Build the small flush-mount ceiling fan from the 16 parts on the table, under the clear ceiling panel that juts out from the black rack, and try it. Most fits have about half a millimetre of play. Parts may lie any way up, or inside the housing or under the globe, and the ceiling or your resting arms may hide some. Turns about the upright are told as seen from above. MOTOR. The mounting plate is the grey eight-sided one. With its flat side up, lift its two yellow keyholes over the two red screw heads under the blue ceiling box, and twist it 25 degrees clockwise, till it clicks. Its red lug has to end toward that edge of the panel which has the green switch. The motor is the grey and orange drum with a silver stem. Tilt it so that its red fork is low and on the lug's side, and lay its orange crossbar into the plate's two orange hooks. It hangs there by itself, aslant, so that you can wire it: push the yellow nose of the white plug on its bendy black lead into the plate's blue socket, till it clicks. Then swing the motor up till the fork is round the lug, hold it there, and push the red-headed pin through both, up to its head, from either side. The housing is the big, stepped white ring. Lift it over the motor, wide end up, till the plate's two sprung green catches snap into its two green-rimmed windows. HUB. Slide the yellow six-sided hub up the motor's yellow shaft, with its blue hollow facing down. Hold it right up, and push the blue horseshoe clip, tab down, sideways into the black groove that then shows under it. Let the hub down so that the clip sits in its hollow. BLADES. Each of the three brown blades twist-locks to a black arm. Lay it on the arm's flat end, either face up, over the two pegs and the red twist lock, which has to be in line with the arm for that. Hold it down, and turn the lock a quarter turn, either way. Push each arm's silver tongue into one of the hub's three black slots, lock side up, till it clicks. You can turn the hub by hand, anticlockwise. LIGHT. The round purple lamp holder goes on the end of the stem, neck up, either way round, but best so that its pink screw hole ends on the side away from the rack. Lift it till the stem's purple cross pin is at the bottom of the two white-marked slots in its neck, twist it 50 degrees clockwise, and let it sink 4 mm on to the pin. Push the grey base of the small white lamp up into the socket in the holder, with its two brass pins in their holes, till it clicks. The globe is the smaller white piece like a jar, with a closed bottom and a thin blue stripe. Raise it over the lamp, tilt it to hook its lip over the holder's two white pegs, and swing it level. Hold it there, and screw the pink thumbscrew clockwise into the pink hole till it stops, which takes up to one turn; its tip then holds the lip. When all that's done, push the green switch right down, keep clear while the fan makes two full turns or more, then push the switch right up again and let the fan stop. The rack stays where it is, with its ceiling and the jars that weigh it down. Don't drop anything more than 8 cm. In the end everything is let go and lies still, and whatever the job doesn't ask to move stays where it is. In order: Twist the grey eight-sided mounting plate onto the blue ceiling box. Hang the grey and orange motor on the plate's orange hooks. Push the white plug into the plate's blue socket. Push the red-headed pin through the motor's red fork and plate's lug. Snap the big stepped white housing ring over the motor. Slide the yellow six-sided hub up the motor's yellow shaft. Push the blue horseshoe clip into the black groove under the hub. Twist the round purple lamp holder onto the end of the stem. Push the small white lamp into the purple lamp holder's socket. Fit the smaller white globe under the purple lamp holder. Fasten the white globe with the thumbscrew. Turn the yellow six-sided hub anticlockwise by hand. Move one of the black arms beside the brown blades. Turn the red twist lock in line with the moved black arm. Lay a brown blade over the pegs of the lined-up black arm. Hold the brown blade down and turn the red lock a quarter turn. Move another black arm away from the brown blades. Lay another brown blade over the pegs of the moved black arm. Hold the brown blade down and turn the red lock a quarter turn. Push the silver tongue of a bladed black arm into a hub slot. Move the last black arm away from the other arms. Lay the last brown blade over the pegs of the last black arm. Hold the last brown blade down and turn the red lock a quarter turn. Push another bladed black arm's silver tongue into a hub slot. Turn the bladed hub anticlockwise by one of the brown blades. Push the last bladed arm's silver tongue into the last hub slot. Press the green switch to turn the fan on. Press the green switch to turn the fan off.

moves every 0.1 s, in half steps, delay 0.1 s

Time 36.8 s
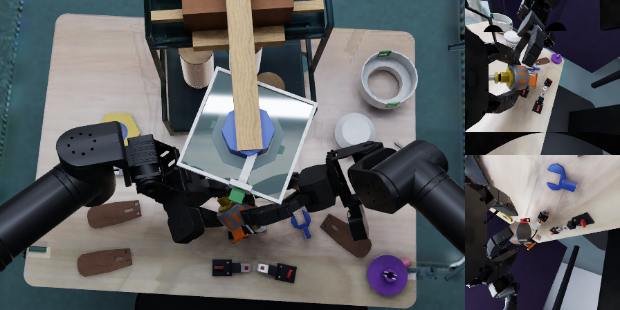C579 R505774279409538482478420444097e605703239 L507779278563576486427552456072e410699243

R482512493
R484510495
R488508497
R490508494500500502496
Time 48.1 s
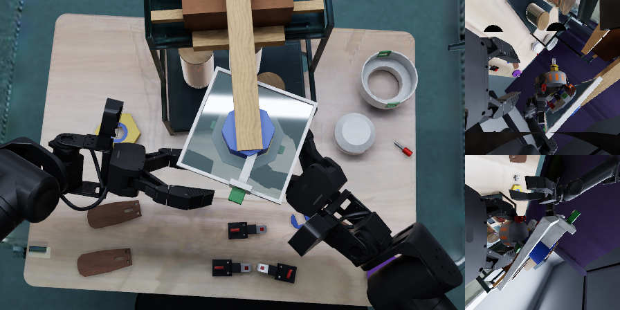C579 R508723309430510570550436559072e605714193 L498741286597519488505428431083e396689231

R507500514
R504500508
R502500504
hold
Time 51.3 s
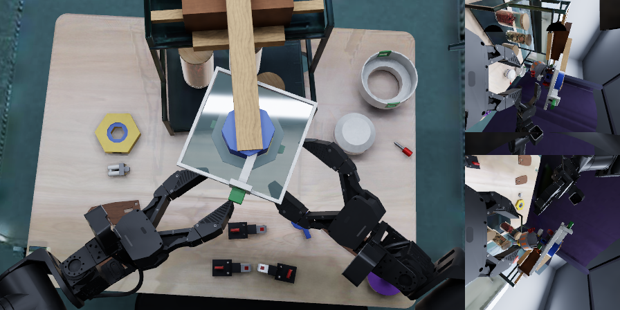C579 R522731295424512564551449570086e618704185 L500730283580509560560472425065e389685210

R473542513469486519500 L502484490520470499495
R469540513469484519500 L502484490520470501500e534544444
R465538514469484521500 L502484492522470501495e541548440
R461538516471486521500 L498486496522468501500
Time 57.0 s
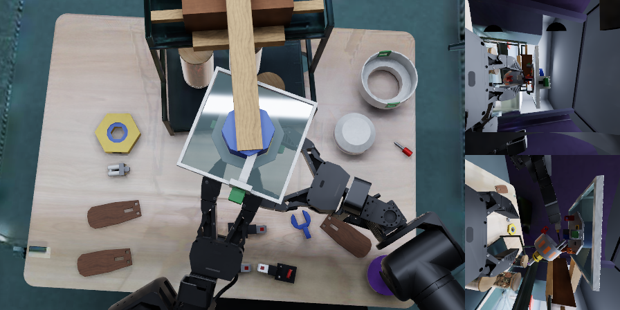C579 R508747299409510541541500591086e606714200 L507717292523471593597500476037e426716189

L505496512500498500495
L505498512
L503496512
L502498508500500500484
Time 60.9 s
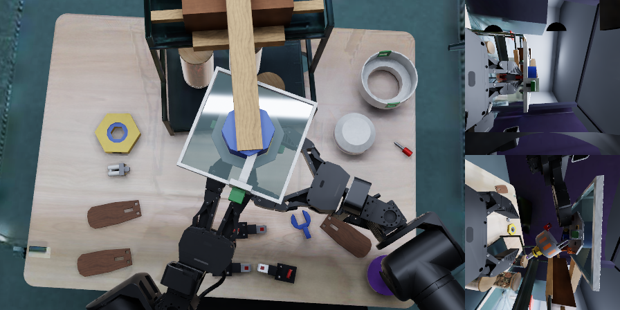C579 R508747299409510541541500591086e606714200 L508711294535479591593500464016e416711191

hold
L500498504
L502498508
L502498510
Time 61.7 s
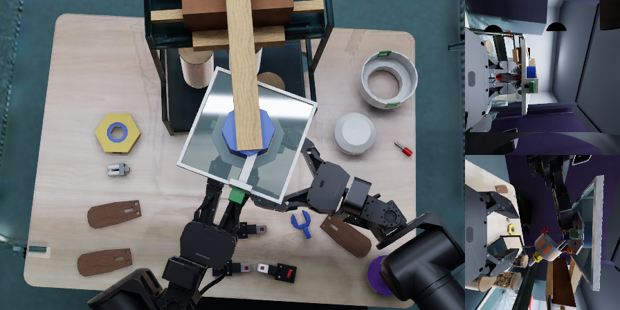C579 R508747299409510541541500591086e606714200 L508710296535479591593500464016e417712192

L505502512
L505502512
L504502508
L502502504
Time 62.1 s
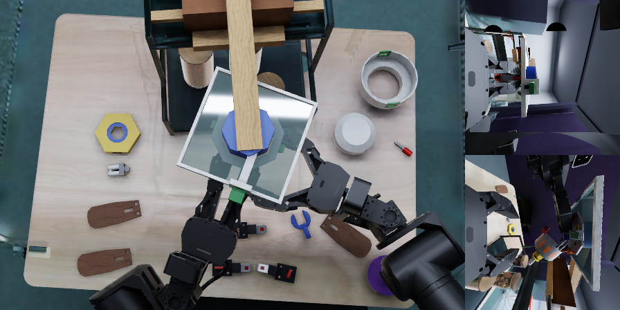C579 R508747299409510541541500591086e606714200 L509711297535479591593500464015e417712192

L500500500
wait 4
L500500498
L498500496
L498500496
hold
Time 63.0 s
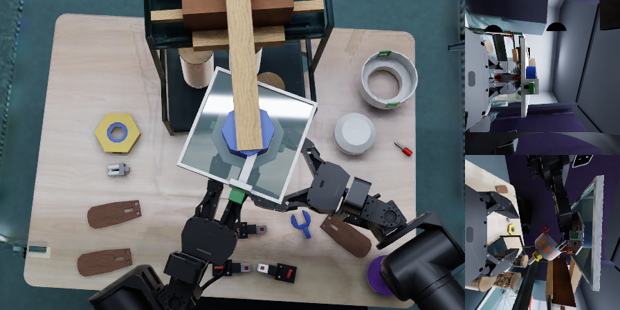C579 R508747299409510541541500591086e606714200 L509711297535479591593500464015e417712192

hold
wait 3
R528512503498502496489 L500500502
R556524504496506492489 L502500504
R570530507494508490491 L502500504
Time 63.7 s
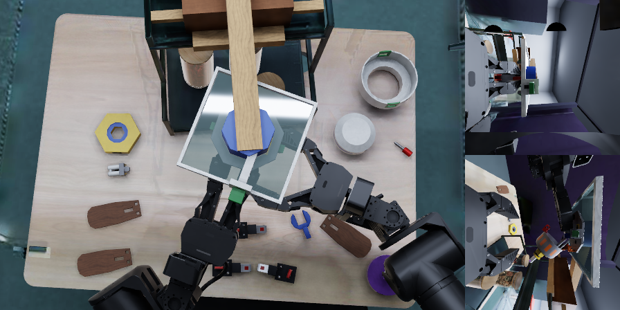C579 R511749299410512541542500591082e607713200 L509710297535479591593500464015e417712192

R568530507494508490484 L502500504500500500514
R570530507494508490487 L502500504
R570530507494508490490 L502500504
R570530507494508490484 L500504498
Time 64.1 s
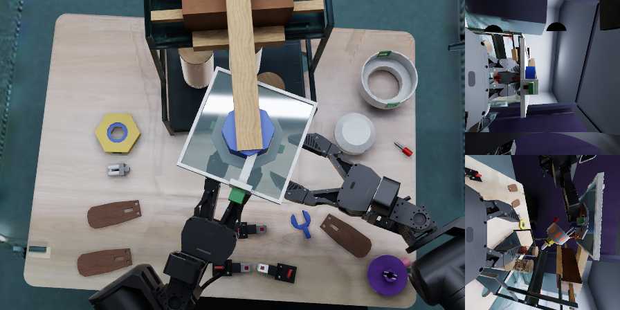C579 R524754300413520545546501589066e613709197 L509710297535479591593500464025e417712192

R570530507494508490487 L498504492
R570532505494508490490 L497504488
R570532505494508490484 L491508474
R572532507494508490487e512490489 L486510461
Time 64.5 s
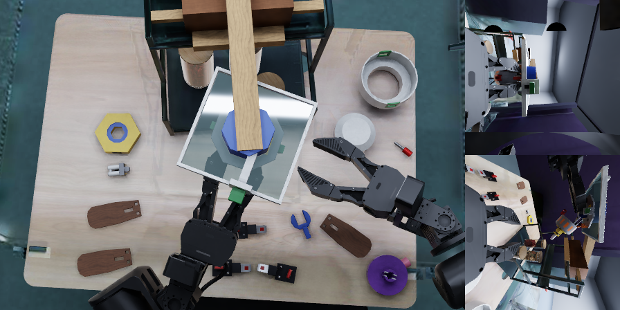C579 R538760301417528548551502586052e618706196 L508711296535479591594500465028e417712192

R572532507494508490490e510490490 L484514455
R572532507494508490485 L486516457
R570532505494508490487 L486520459
R570530507494508490491 L486520459496500500500
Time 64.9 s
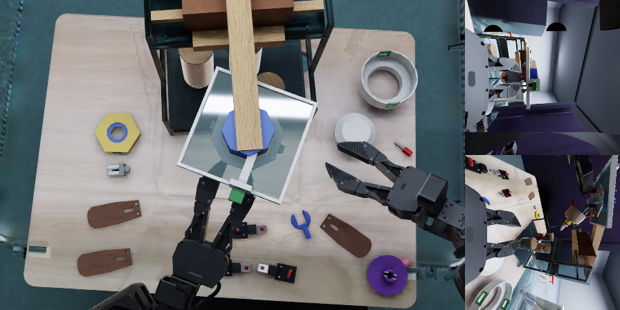C579 R552766302421535551555502583036e621704194 L505712288534478591594500465028e414708188

R570532505492508490500 L495544478490500504500
R572532507493508488500 L502564498484502507500
R570530505494508490500 L504572508482502507500
R570530505494508490500 L504570508482500507506e514506491
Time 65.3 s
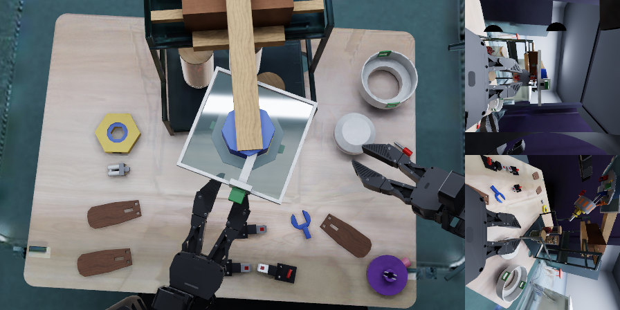C579 R565772303427543553560502580030e624701194 L504722285535487593593500464028e413707186

R572532505494508490500 L504572508482500507506e516508489
R572530507494508490500 L500572508482500507505
R570528509494508490500 L500542506490500506500
R570526509494508490500 L500510502
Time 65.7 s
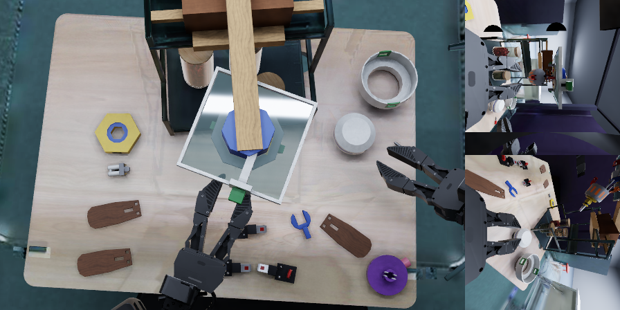C579 R579779304433550555564502577030e626700195 L505736287536499593593500464033e415708185

R566526507494506490500e498504504
R544516506496504494500e494506502
R534510508498506496500
R532512507498504496500
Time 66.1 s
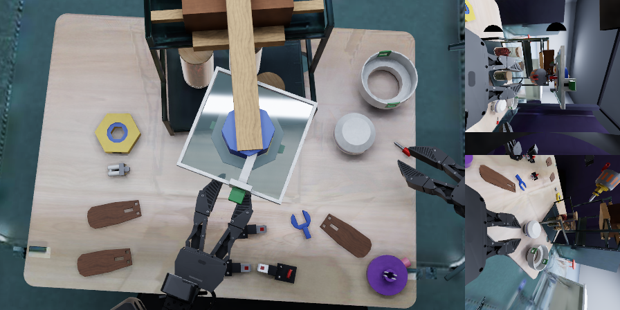C579 R590783305438556555567501575030e626699196 L505736287536500593593500464034e415708185

R534514504498504496500
R528510505500504496500
R522508505
R518506505500502496500
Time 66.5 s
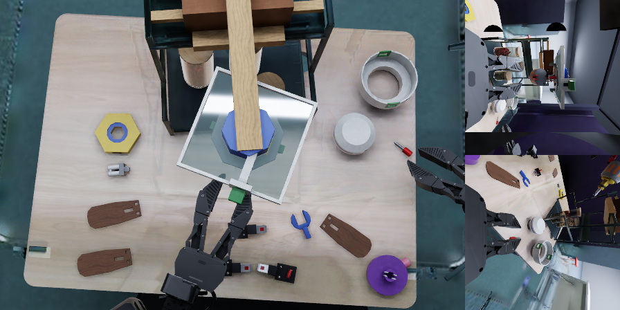C579 R595786305440558555568501573030e626699197 L505736287536500593593500464034e415708185

R512504503
R510504504
R512504503498502498500
R510504504
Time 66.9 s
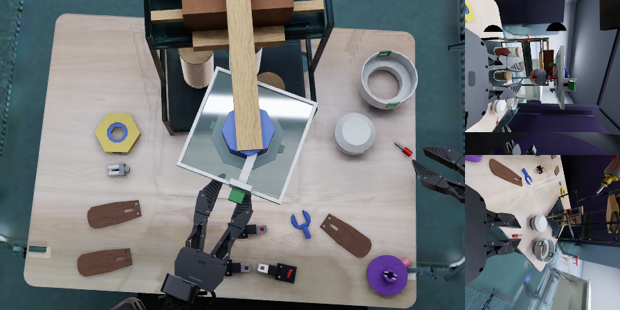C579 R598787305442559556569500572030e626700198 L505736287536500593593500464034e415708185

R510502504
R510502504
R504500502
hold
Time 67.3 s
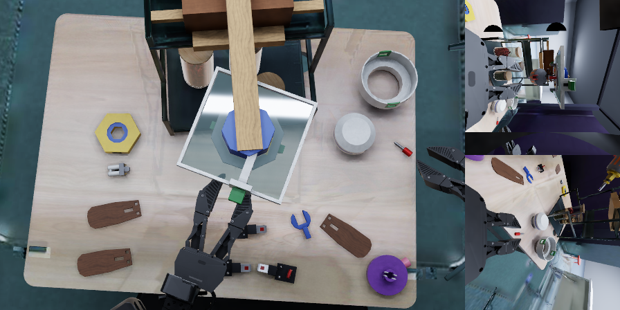C579 R600787306442560555569500572030e626699198 L505736287536500593593500464034e415708185

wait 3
R498500492502516500500
R497502482504530502500
R490508464504534504500
R492508464504534504500
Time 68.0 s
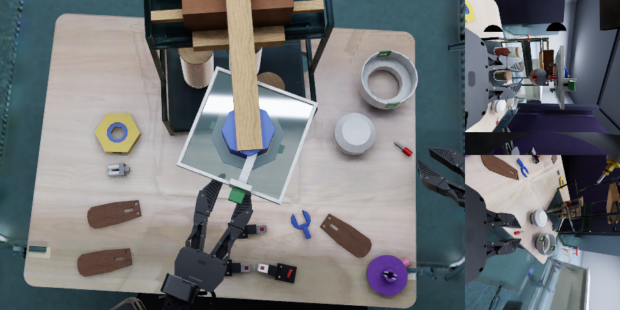C579 R600787305451558565579498561030e625699192 L505736287536500593593500464034e415708185

R492504464504534504500
R493504466504536504500
R493504468504536504500
R493504468504534504500
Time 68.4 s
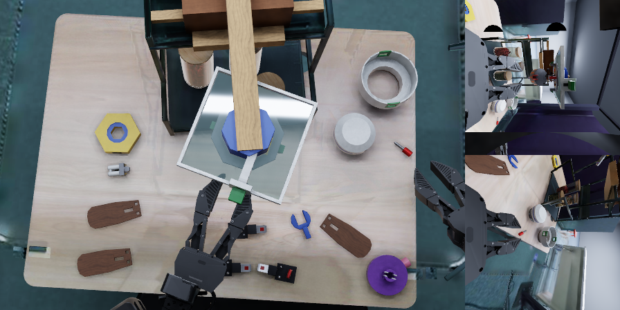C579 R600788299469555578592498539030e620700179 L505736287536500593593500464034e415708185

R493504470504534502500
R493504470504536502500
R491502480504520504500e459512470
R491502482504516504500e459512476
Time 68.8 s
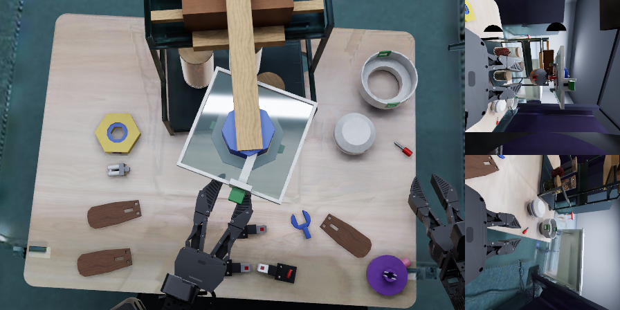C579 R599788294487552585599498516030e611702170 L505736287536500593593500464034e415708185

R503502486504522500500
R495504482502524502500
R494500490502512502500
R494500490502510502500
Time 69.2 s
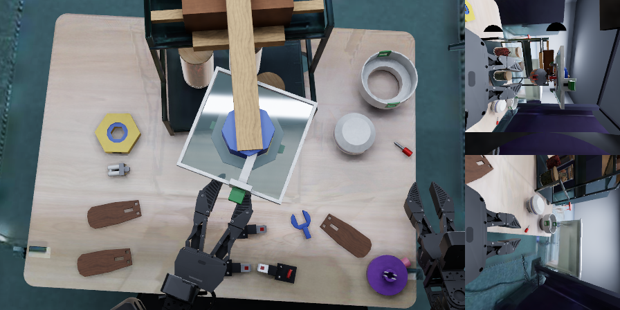C579 R599788291499550587600499502030e604704166 L505736287536500593593500464034e415708185

R499502488502516500500
R495504484502520502500
R493500486502516502500
R494500492502508502500
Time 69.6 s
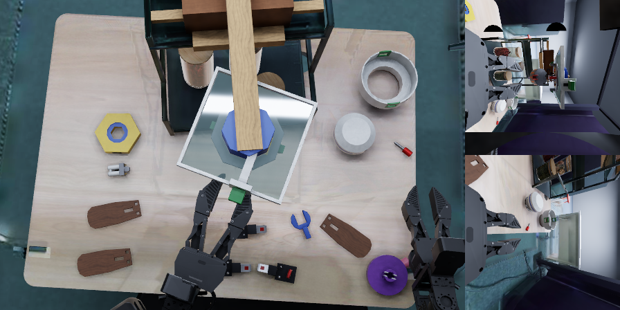C579 R599789289508548587600500491030e599706164 L505736287536500593593500464034e415708185

R496500498
hold
hold
hold
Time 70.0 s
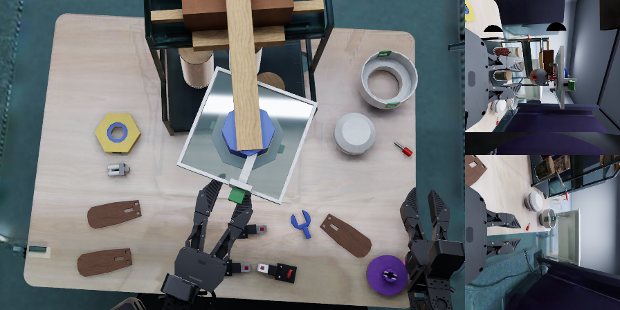C579 R598789288510548587599500488030e598706164 L505736287536500593593500464034e415708185

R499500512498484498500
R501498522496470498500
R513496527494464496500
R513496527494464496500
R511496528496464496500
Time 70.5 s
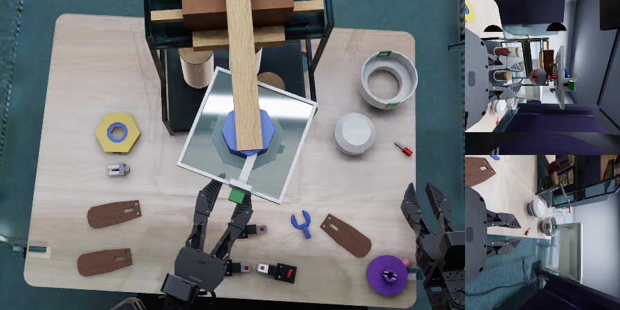C579 R597789292492551586600500510030e606704167 L505736287536500593593500464034e415708185

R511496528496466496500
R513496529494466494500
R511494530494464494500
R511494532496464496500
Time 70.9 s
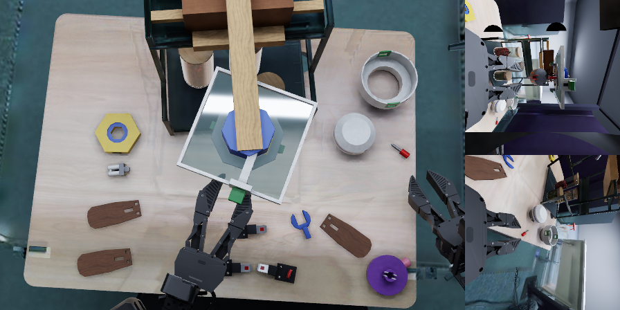C579 R598788296471554579594499535030e617701176 L505736287536500593593500464034e415708185

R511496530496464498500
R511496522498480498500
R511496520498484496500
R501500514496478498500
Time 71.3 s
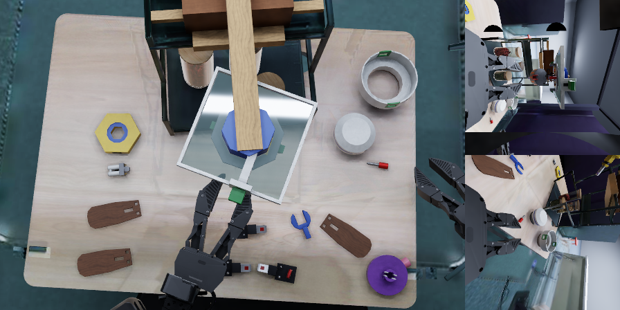C579 R599788301456557570584499554030e623700185 L505736287536500593593500464034e415708185

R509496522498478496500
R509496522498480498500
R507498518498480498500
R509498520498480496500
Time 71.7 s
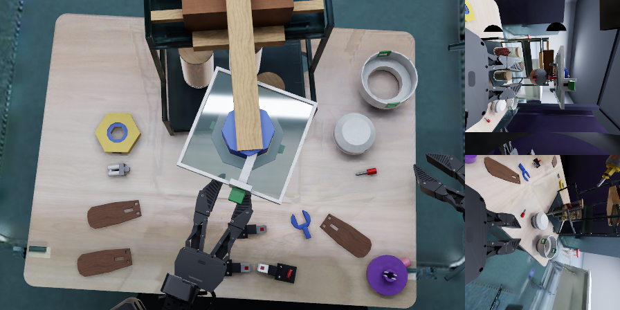C579 R599788303446559561575500566030e625700192 L505736287536500593593500464034e415708185

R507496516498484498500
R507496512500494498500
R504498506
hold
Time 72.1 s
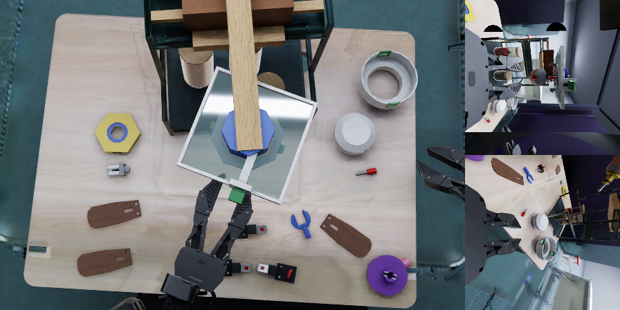C579 R600787306442560555569500572030e626700198 L505736287536500593593500464034e415708185

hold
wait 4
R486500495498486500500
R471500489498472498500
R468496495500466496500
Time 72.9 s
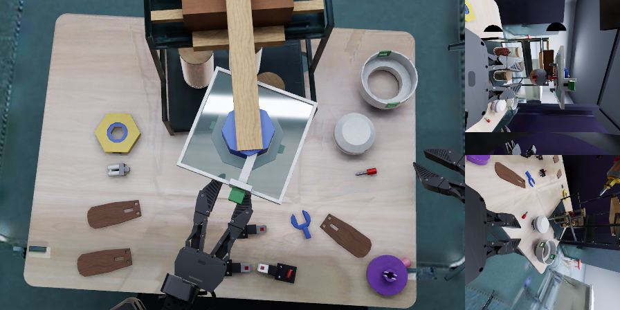C579 R597788304439561550564501577030e626700200 L505736287536500593593500464034e415708185

R468496495500466496500
R468496495500468496500
R468498495500468496500
R468498495500470498500
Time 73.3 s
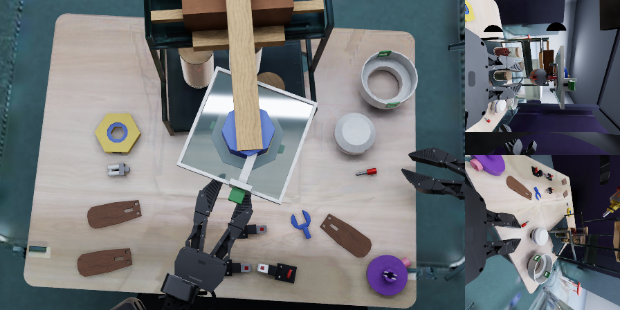C579 R591787301430563534543500590030e625700207 L505736287536500593593500464034e415708185

R472496499500474498500
R478496501500480498500
R486496503500490500500
R488498501500490500500
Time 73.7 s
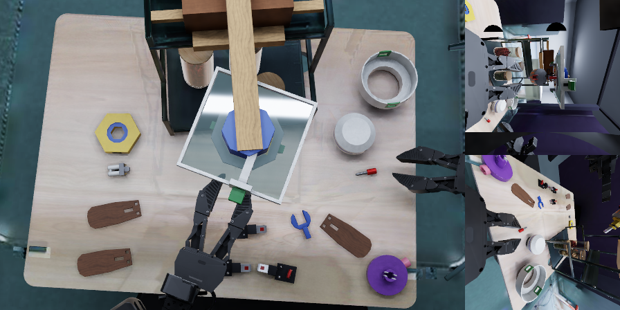C579 R586787300427565521528500596030e624701214 L505736287536500593593500464034e415708185

R486500497500488500500
R484498501500486500500
R484498499500486500500
R484498501500488498500
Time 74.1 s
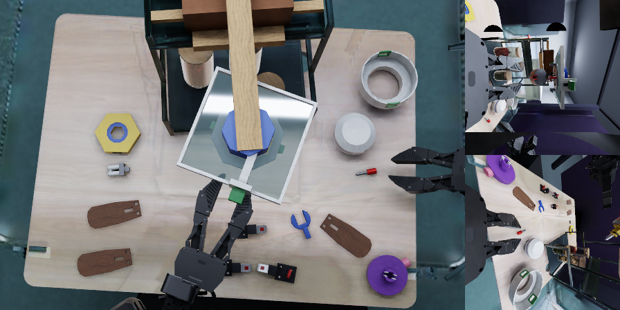C579 R584787299426565514519500598030e622701217 L505736287536500593593500464034e415708185

R490498500500492500500
R494498502
hold
hold
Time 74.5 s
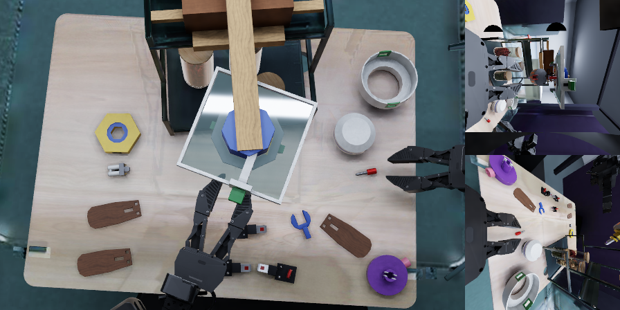C579 R583787299425566511515500599030e621702220 L505736287536500593593500464034e415708185

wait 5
R488516501
R480530503
R478532503498500502500
R484524505
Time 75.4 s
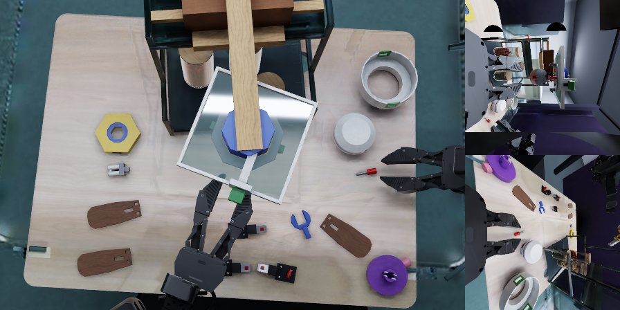C579 R580791299425565511514500599030e618703222 L505736287536500593593500464034e415708185

R486518505
R488516505
R490514504500500502500
R492510504
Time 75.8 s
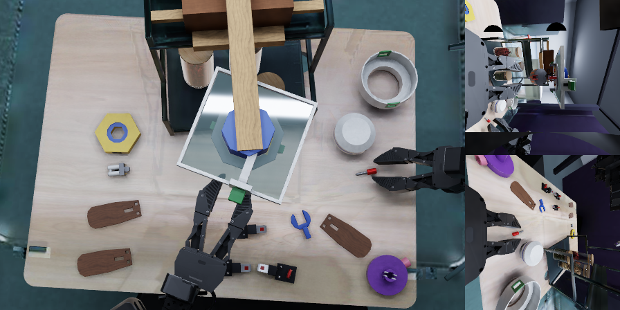C579 R577794300424564510514501599030e614705225 L505736287536500593593500464034e415708185

R492510502500502500495
R490508502500502500495
R490510498
R494506498500500500485
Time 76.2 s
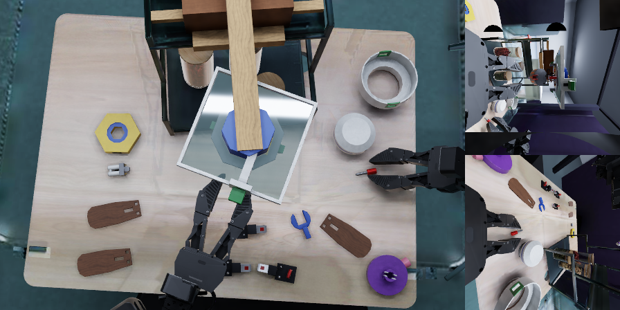C579 R575796300424564511515501599027e612706227 L505736287536500593593500464034e415708185

R500502502502500500486
R500500502502500500489
hold
hold
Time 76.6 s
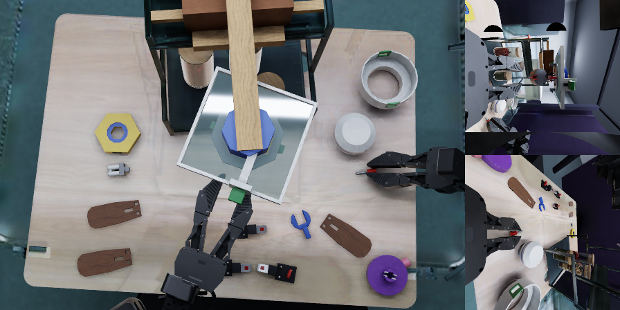C579 R575796300424564511515500599014e611706227 L505736287536500593593500464034e415708185

hold
hold
R502502500500500500486
R502500500500500500486
R500500500498500500487
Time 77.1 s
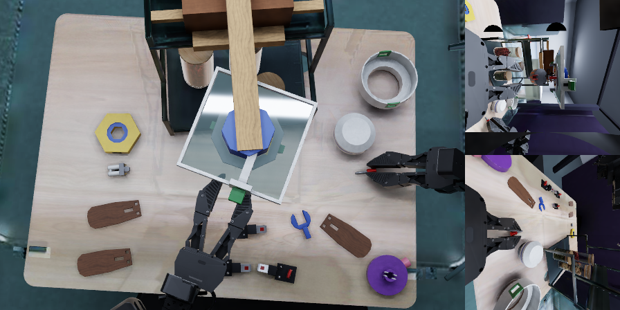C579 R575797301424564511515500599014e611706227 L505736287536500593593500464034e415708185

R500500500498500498487
R502500500500500498487
hold
hold
